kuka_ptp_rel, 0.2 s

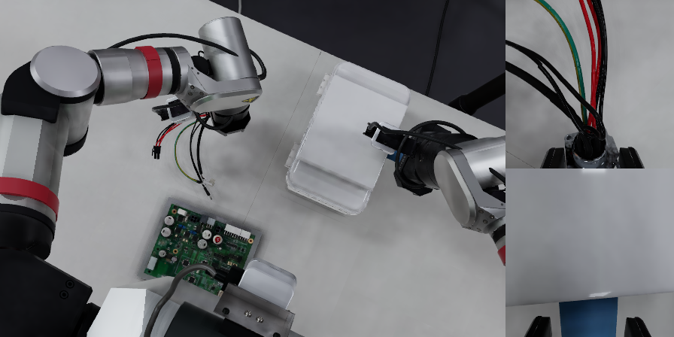R joints -63 -48 60 -73 108 -55 37, 429 -166 112, 13 23 -97, 99 -4 13, 51. L joints -73 40 -78 -67 -109 -66 92, 382 176 84, -5 7 -100, 76 65 0, 36. Camera 146 16 1166, 14 6 -99, 41 -91 0

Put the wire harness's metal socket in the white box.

R: PTP_REL {A1 2.38, A2 -0.67, A3 -2.59, A4 1.62, A5 -5.33, A6 2.39, A7 -6.13}
R: GRIP(51.7)
L: PTP_REL {A1 -0.12, A2 0.95, A3 0.15, A4 -1.02, A5 0.19, A6 -0.33, A7 -0.06}
L: GRIP(0.0)
